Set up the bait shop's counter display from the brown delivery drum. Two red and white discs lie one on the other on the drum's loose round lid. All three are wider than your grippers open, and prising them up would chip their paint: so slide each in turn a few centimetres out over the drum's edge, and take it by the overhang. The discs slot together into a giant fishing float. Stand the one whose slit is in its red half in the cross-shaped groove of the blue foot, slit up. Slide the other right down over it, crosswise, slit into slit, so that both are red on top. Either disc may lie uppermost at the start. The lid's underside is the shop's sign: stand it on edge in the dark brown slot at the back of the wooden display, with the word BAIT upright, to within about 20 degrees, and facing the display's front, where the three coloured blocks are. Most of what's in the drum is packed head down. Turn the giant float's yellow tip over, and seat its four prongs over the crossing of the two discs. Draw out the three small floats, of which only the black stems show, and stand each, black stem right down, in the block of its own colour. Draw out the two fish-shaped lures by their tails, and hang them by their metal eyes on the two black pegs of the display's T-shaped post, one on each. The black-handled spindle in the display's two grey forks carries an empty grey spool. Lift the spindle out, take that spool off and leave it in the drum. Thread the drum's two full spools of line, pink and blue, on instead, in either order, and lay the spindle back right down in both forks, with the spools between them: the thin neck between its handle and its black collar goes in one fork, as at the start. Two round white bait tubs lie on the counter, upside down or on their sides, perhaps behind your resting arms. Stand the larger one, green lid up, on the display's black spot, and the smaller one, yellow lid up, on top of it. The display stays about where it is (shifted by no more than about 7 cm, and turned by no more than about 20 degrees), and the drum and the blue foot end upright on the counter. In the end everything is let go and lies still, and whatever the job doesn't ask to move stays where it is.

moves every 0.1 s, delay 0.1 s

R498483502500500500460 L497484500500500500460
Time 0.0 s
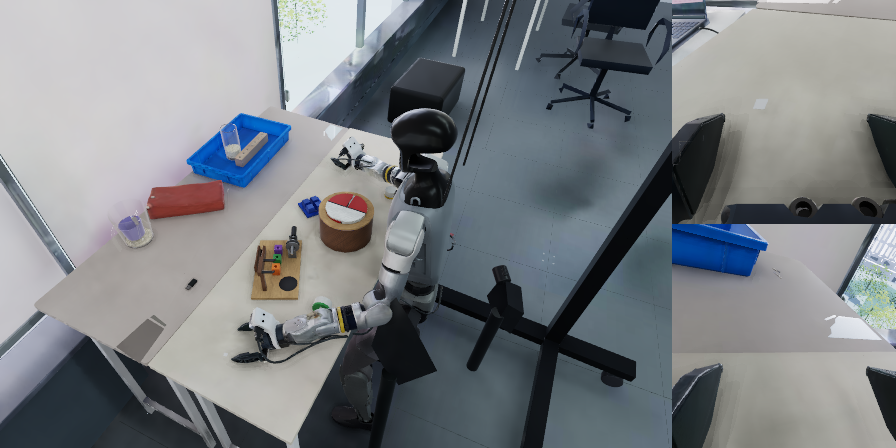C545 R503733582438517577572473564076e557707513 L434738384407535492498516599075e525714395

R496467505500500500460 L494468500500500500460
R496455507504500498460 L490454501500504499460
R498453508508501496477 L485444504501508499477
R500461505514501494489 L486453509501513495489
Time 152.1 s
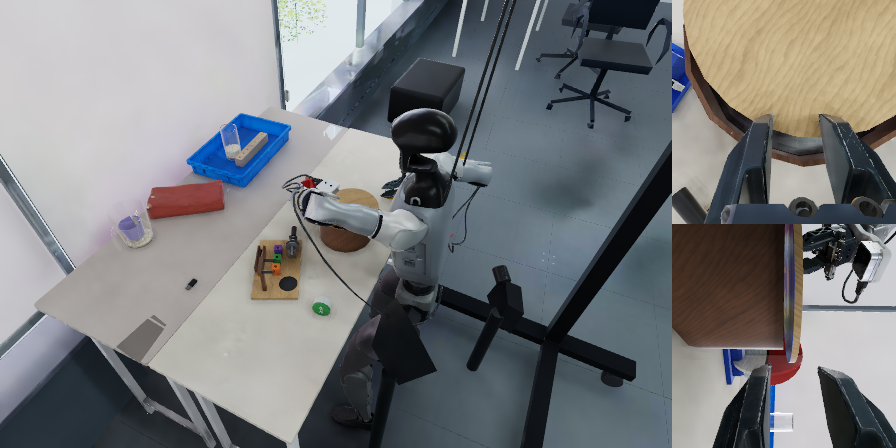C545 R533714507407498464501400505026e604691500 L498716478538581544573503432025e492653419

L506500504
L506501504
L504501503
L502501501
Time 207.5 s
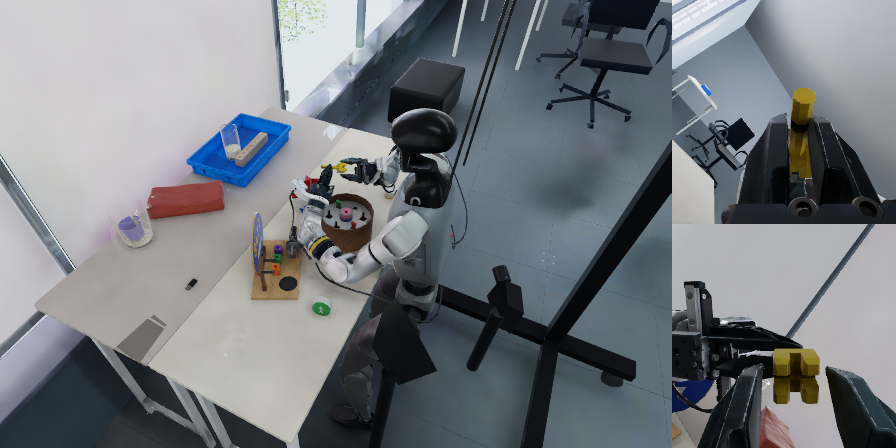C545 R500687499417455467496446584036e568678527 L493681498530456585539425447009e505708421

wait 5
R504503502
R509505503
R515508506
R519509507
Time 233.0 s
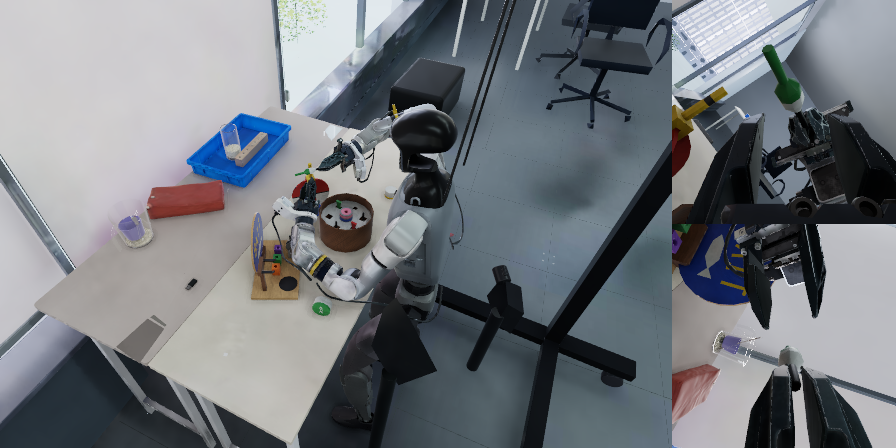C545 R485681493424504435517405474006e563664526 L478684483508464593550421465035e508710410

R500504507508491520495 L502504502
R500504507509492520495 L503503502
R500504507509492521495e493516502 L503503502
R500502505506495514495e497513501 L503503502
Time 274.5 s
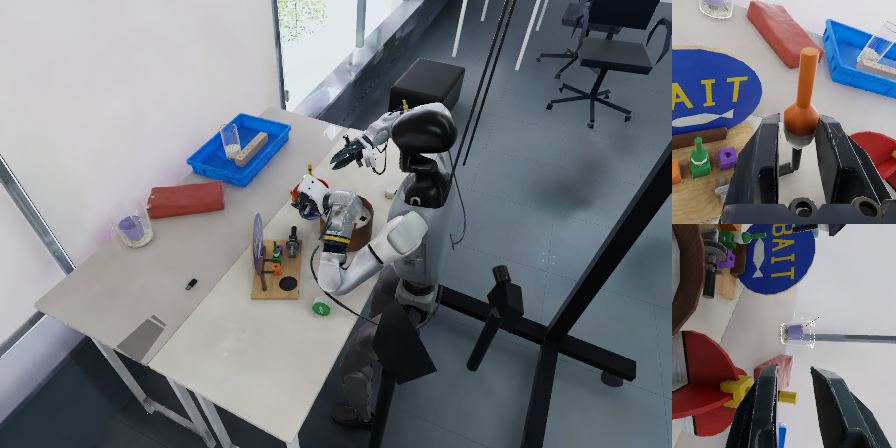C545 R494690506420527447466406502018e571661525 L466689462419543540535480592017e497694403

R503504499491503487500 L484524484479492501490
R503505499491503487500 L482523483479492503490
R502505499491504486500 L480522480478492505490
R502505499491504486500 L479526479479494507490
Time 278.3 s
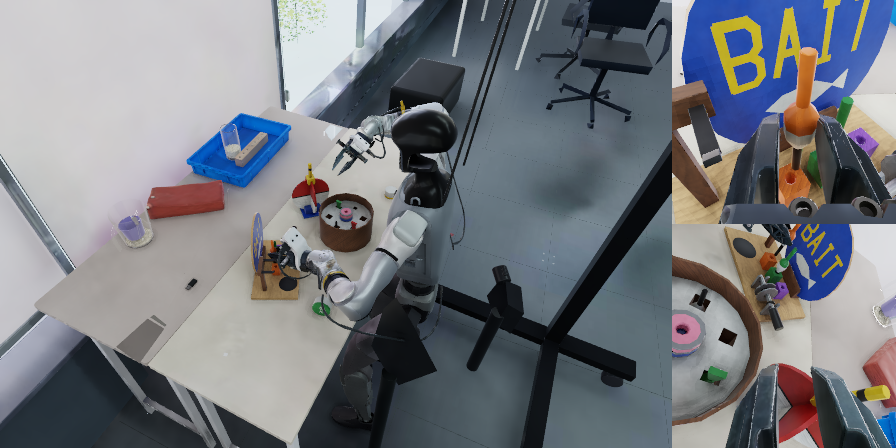C545 R497696504436550442424447538018e570661525 L452716444415531543546505589017e508687382

hold
hold
L501501498
L502503497501500501490
L502503498
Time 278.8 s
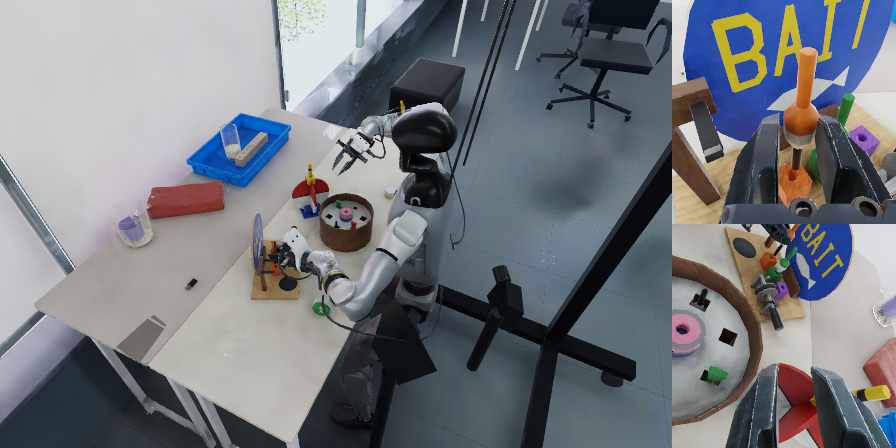C545 R497696504436550442424447538018e570661525 L452717443415531542546506589017e508687382

L501501499
hold
hold
hold
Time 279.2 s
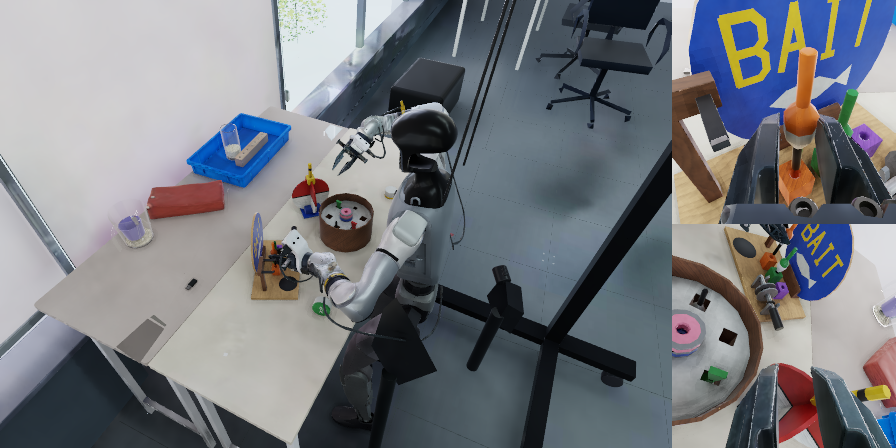C545 R497696504436550442424447538018e570661525 L453717443415530543546505589017e509688382

hold
L501502500
L501503501
L501503501
L500503501
L500503500
L500503500499499500490
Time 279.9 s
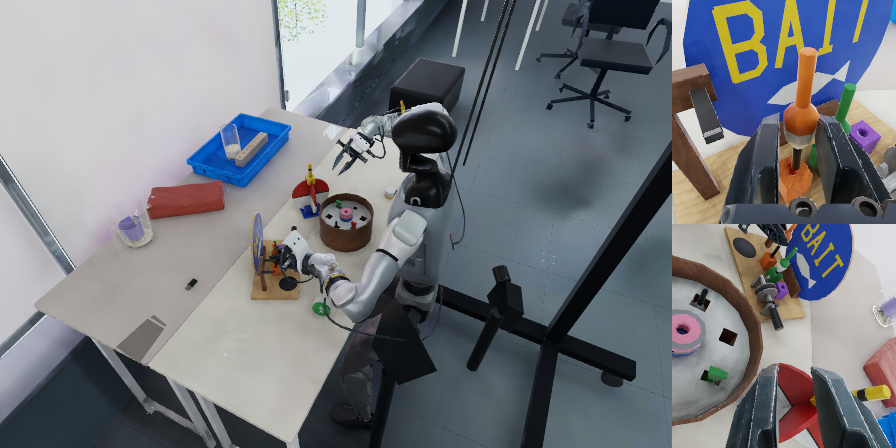C545 R497696504436550442424447538018e570661525 L453718443415530543546505589017e509688382

L500503500
L500503500
L500503501
L500504501
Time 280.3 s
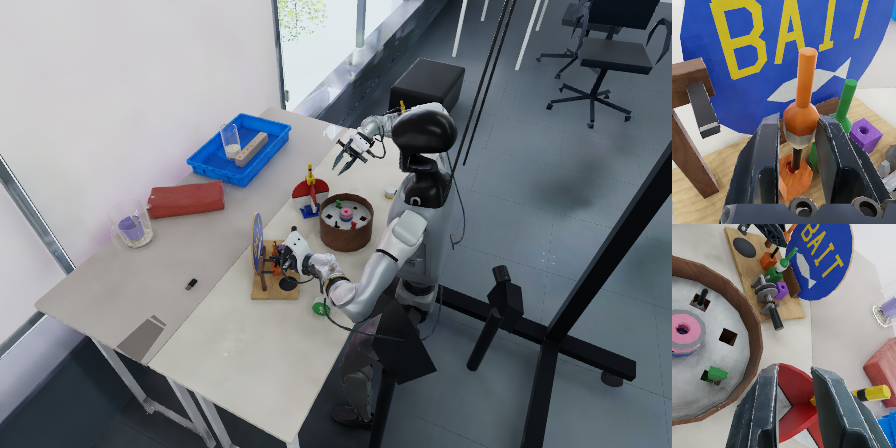C545 R497696504436550442424447538018e570661525 L453719443414530542546506589017e509689382

L500504501
L500505500
L500507500
L500508501
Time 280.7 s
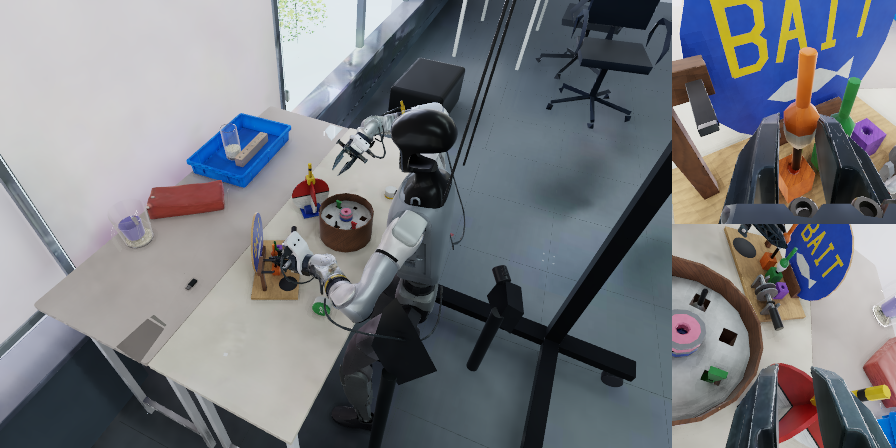C545 R497696504436550442424447538018e570661525 L452719443414529542545506589017e509690383

L500511502
L500500500500500500490
L500500500
hold
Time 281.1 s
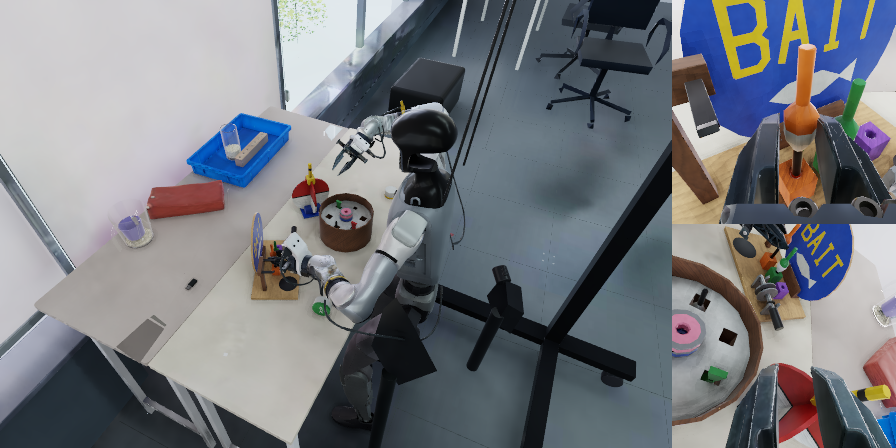C545 R497696504436550442424447538018e570661525 L452719443413527542545507589017e509691383

hold
hold
L501501500502500501490
L501502500503500502490
L501503500503500503490
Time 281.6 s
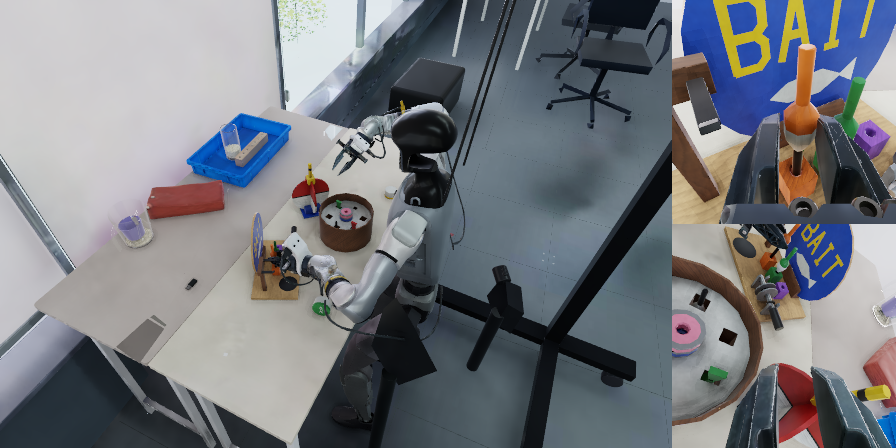C545 R497696504436550442424447538018e570661525 L452719443413526542544505590017e509691383

L502505500502500503490
L502506500
L502507500
L501508501
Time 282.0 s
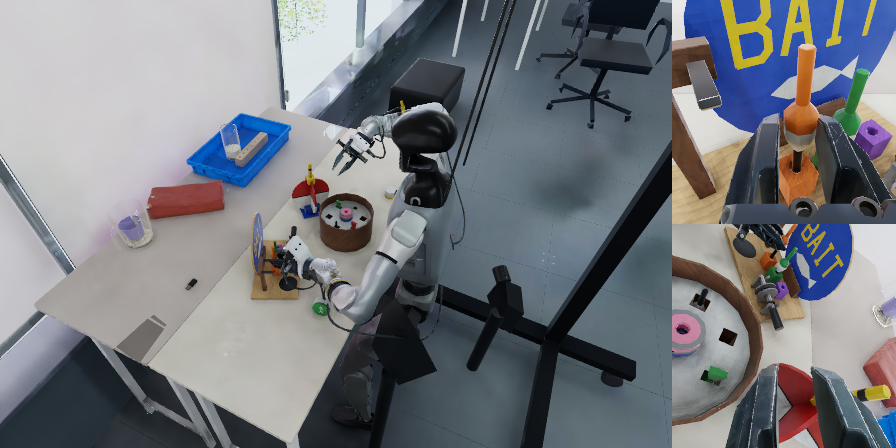C545 R497696504436550442424447538018e570661525 L452721443412523541543504590017e510693384

L501509501
L501509501
L502509501
L502509501
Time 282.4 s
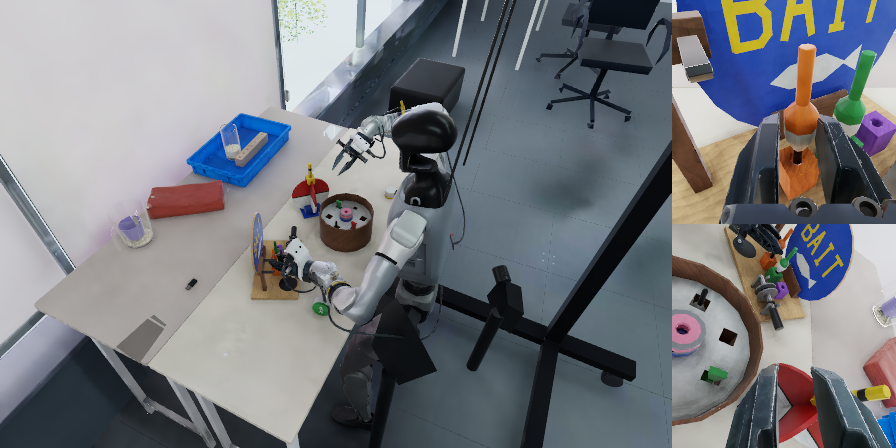C545 R497696504436550442424447538018e570661525 L452724443412523541543504590017e510695384

L502509501
L502506502
L502504502
L502503501
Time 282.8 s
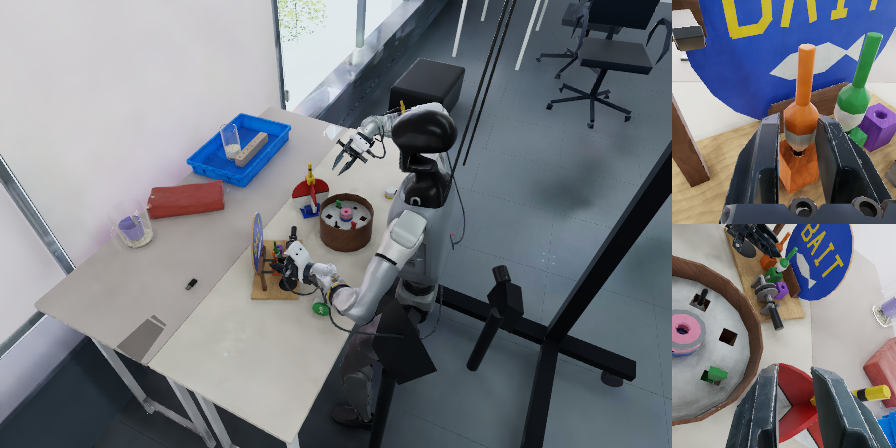C545 R497696504436550442424447538018e570661525 L452725443412523541543504590017e511696385

L502503501
L502503502
L502503501
L502503501
L502503502
L502503502
L502503502
R501501502499502500518 L502503501500501500514
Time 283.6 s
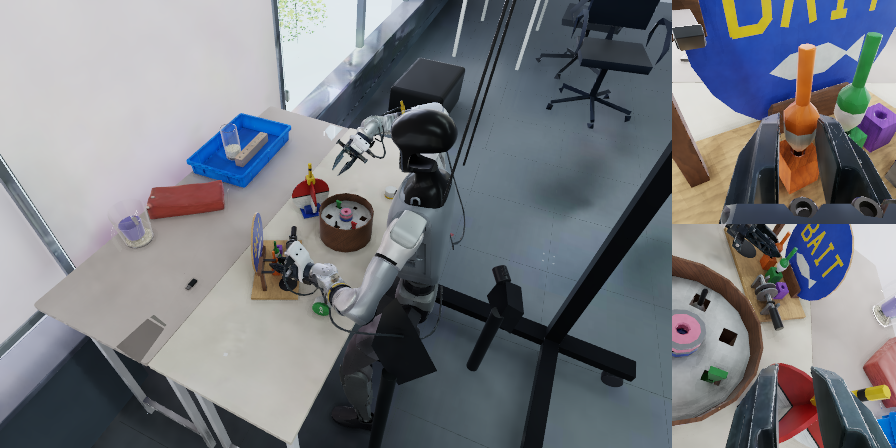C545 R497696504436550442424447538022e570661525 L452725443412522541543504590018e511697385

R503503505498503499518 L502503501500501500507
R504504507498504499510 L502502501500501499505
R504503507497503499500
R502501505498503499500 L507499496
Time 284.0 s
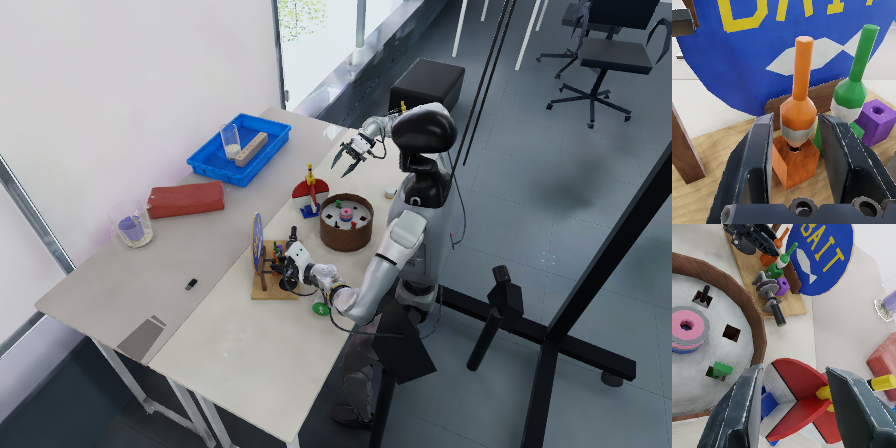C545 R498697506435549443425449542035e570661525 L453726443412523542544504590024e512696384

R501499503 L515497492
L525494488
L531491487
L528486497496507500500
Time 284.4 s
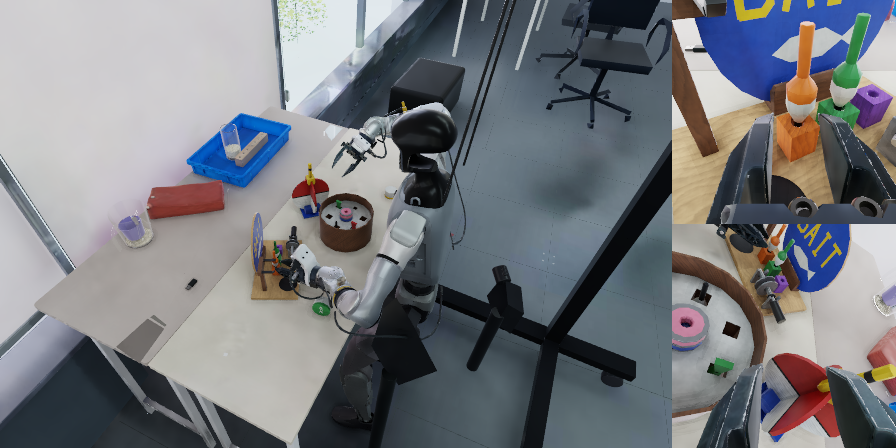C545 R498697507434549443425450543035e571661525 L461725438413525542544505589024e513692381

L523482507492513499500
L519483514488518498500
L518487516487518495500
L517490516487518494500
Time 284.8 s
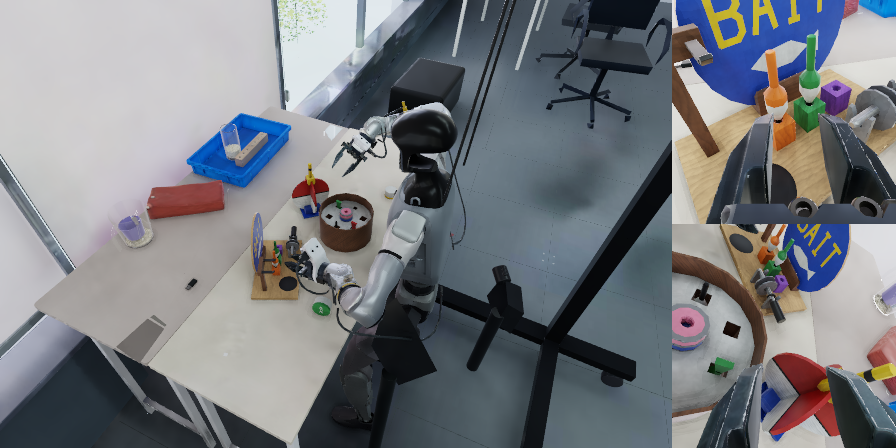C545 R499697507434549443425450543035e571661525 L466718443422532555561516577024e513682377

L517491516486518494500
L516491515486517494500
L516491514486517495500
L516493513486517494500
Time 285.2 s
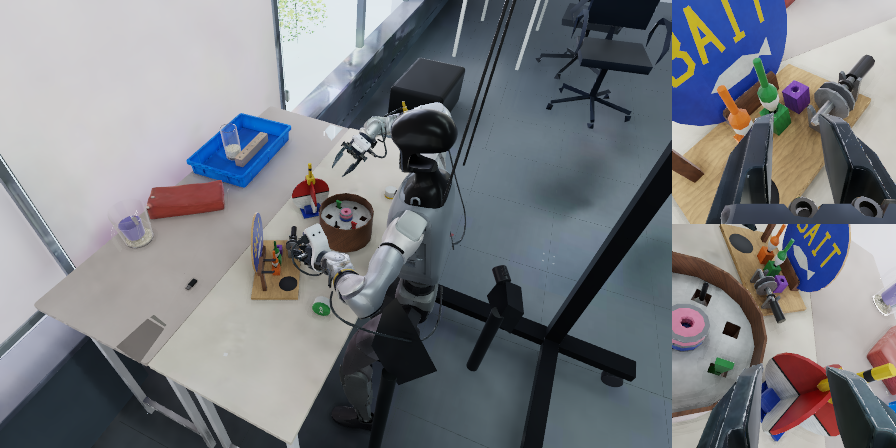C545 R499697507434549443425450543035e571661525 L471714448435543563575523561024e512674377

L516494513486517495500
L515495512486517495500
L515496512485517495500
L514497510485517495500
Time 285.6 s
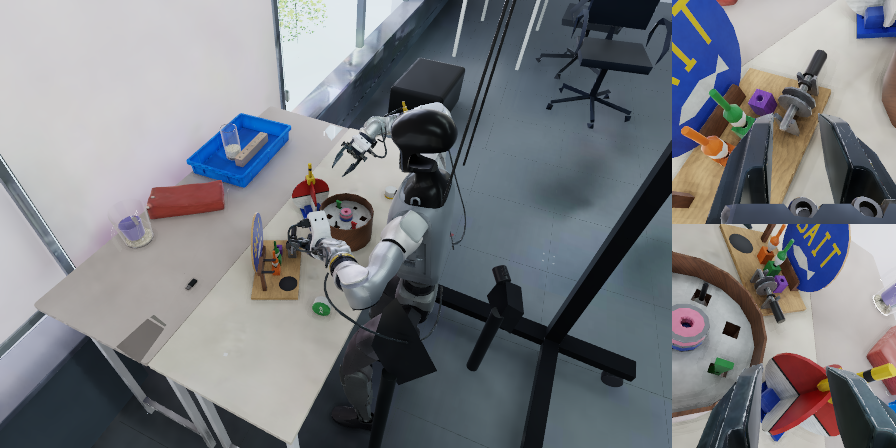C545 R499697507434549443425450543035e571661525 L476711454452556568588528539024e510669379

L514497510484516495500
L514498510485516495500
L512499509484516495500
L510501508484515495500
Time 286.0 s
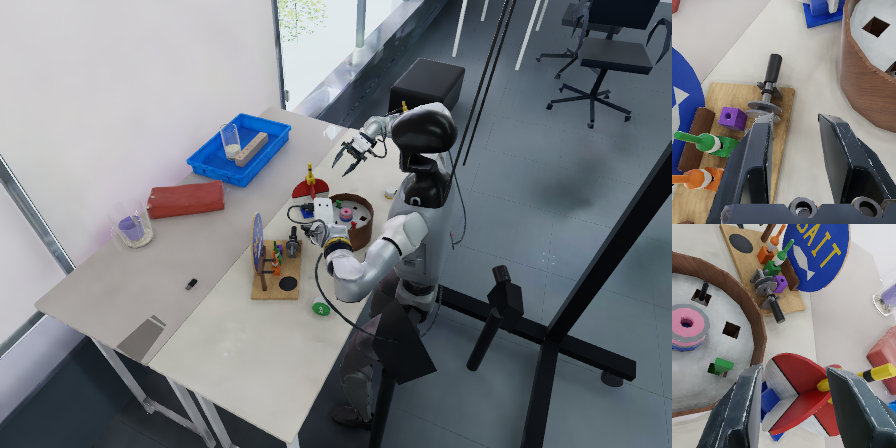C545 R499697507434549443425450543035e571661525 L483709460471569566595528512024e504668383

L509500508484515495500
L509501508485514495500
L508501507485514496500
L507502508485514497500
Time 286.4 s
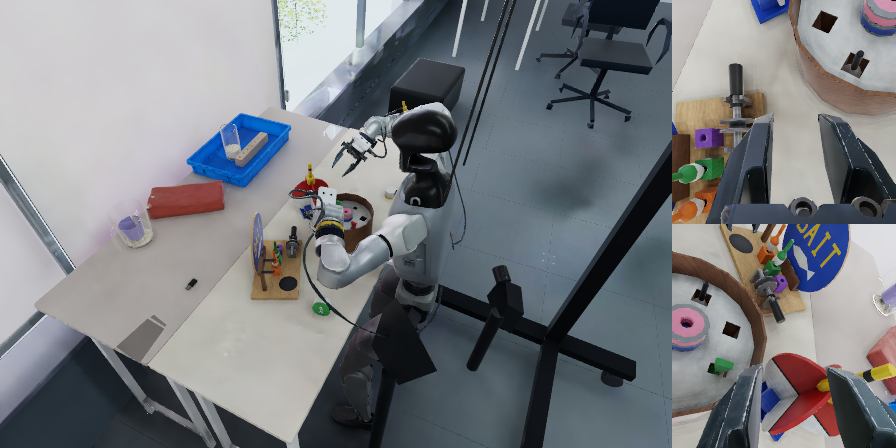C545 R499697507434549443425450543035e571661525 L489709464491582556596522483024e496667393

L507501509485515497500
L506502509485515497500
L505502509486514498500
L504503509487513498500
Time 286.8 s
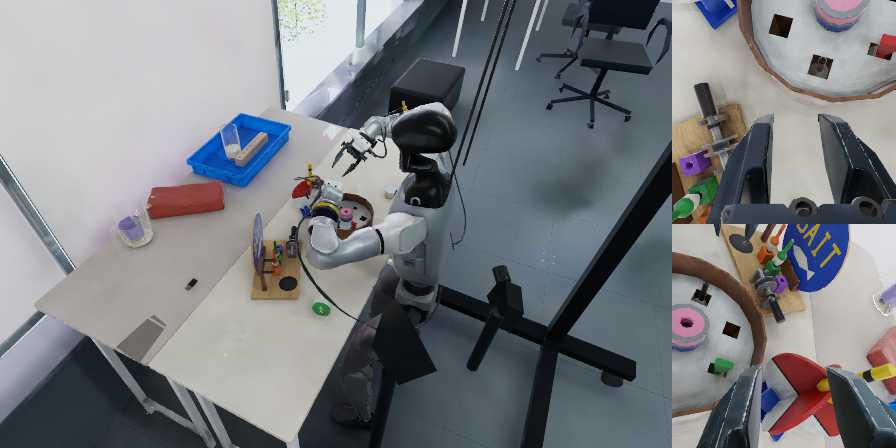C545 R499697507434549443425450543035e571661525 L494710468505591542590514460024e492665404

L504502509489511498500
L502502508491509499500
L499500506495505500500
L498499505496504500500
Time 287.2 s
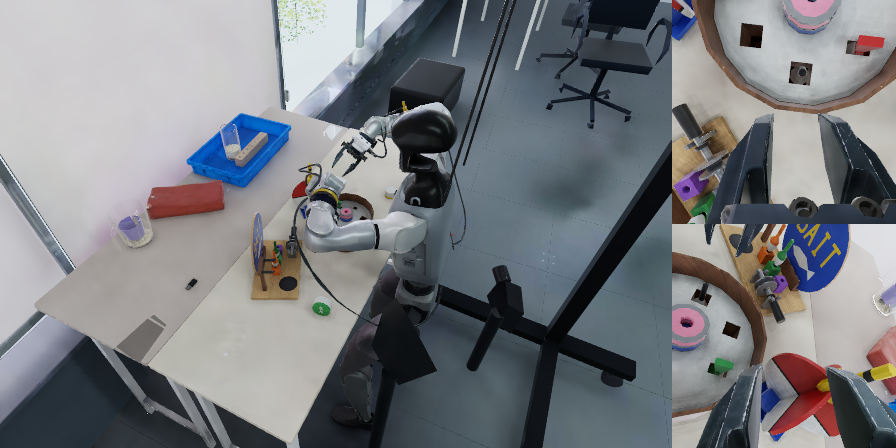C545 R499697507434549443425450543035e571661525 L496712470512595531585506448024e490662411

L499498506496505500500
L501498508495507500500
L501499508495507500500
L499499507496505500500
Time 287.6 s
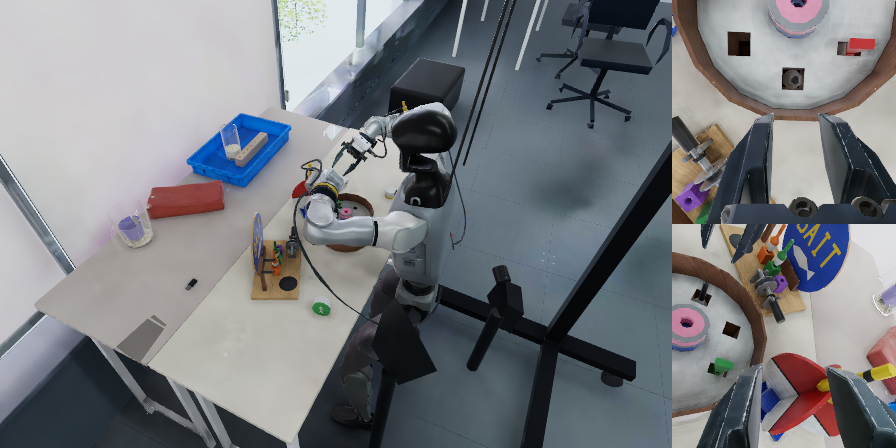C545 R499697507434549443425450543035e571661525 L498712471516596523580501441024e490661415

L497498505
L496497504
L496496503
L496496503
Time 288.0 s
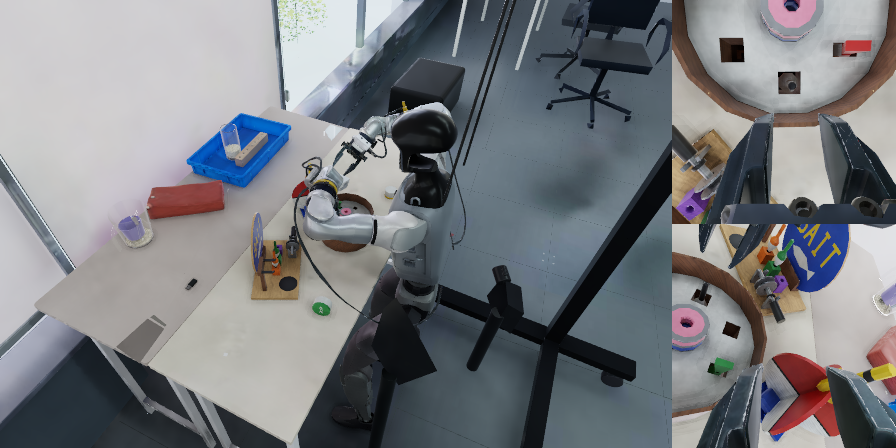C545 R499697507434549443425450543035e571661525 L498713471517596521580499439024e490661417

L496496503
L496496503
L496496503
L496496503
L496496503
L496496503
L496497503
L498498502
L499498501
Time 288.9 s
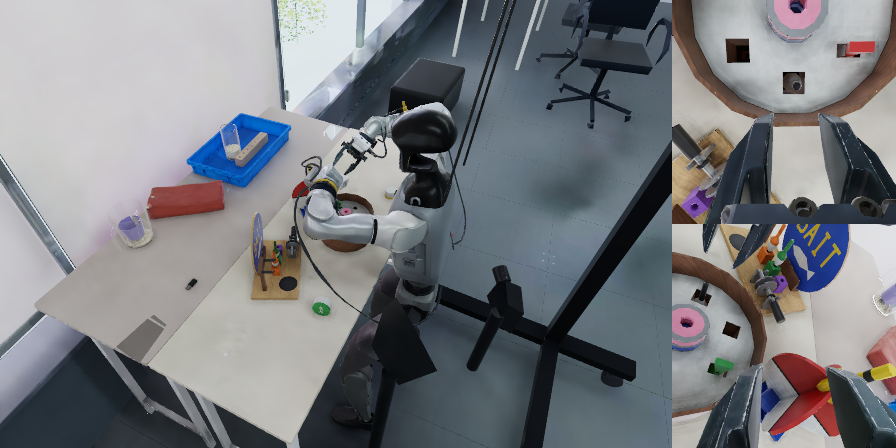C545 R499697507434549443425450543035e571661525 L498712472516596522580501440024e490661418

L499499501
hold
L503503503501500500493
L506507505500500500493
L508512506
L508515506
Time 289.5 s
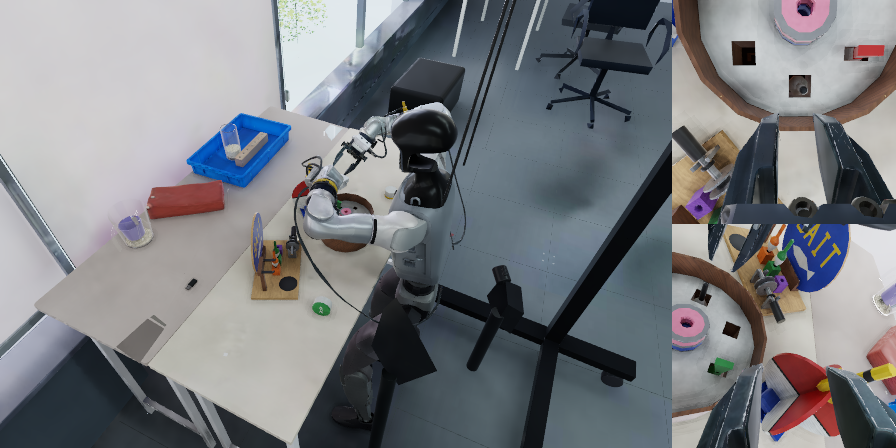C545 R499697507434549443425450543035e571661525 L498714474514596522580502440018e490662419

L506516504
L505515504
L503513502
L503508501
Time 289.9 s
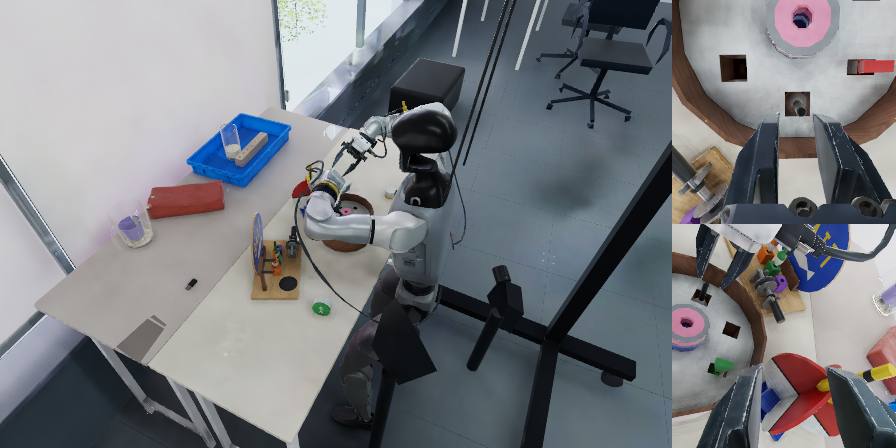C545 R499697507434549443425450543035e571661525 L500719475515596522580501439018e489665421

L502507501
L503507502
L503509502
L502509502
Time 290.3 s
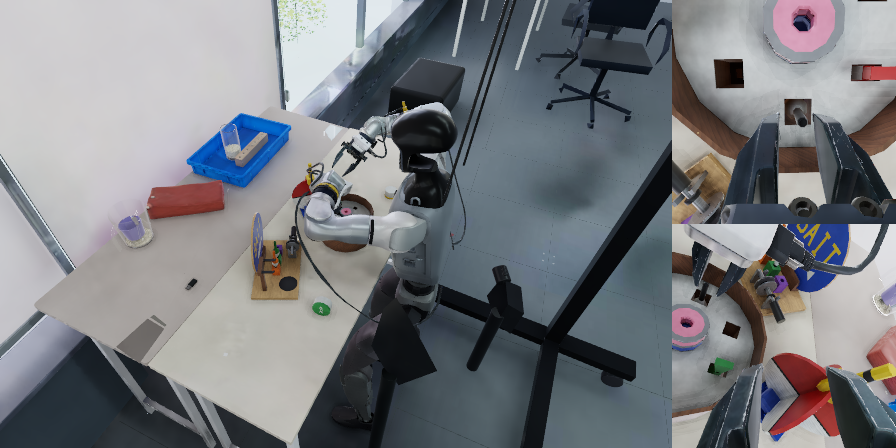C545 R499697507434549443425450543035e571661525 L501721476515596522580501440018e489667422

L502508501
L501505501
L501503500
hold
